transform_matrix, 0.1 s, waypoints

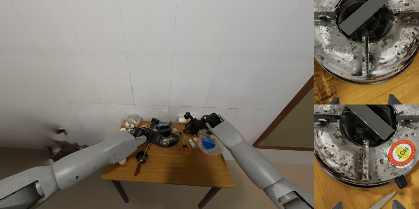R 688 -128 163, 33 58 -74, 87 -50 0, 39. L 635 80 163, 58 -34 -74, -51 -86 0, 39. Base. Camera 153 59 796, 79 1 -62, 1 -100 0
right matrix: 0.370 0.867 0.334 0.688 0.643 -0.499 0.582 -0.128 0.671 0.000 -0.742 0.163; gripper: 0.039
left matrix: 0.636 -0.513 0.576 0.635 -0.381 -0.858 -0.344 0.080 0.671 -0.001 -0.742 0.163; gripper: 0.039
base: 0.000 0.000 0.000

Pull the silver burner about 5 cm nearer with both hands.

done
